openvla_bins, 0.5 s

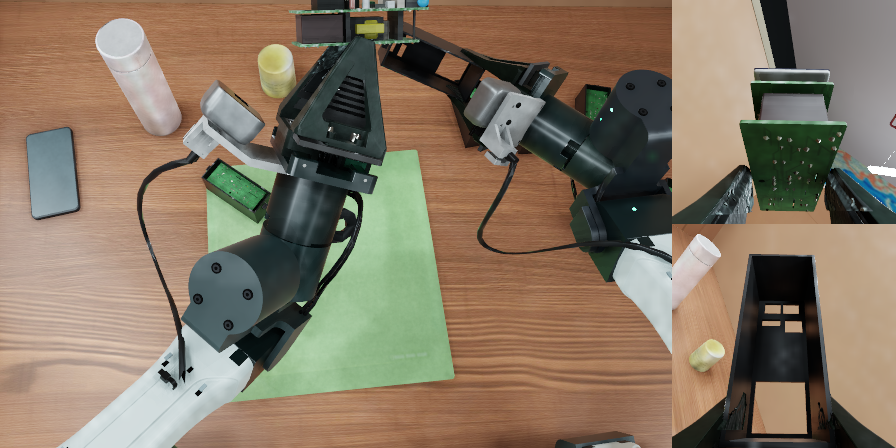R 135 -159 636, -74 -59 32, 39 -77 -50, 40. L 12 -125 435, 29 -91 -29, 22 36 -91, 34. Camera 863, 1 -35 -94

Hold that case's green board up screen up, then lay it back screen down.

130 134 134 70 127 142 79 101 127 105 182 109 130 62
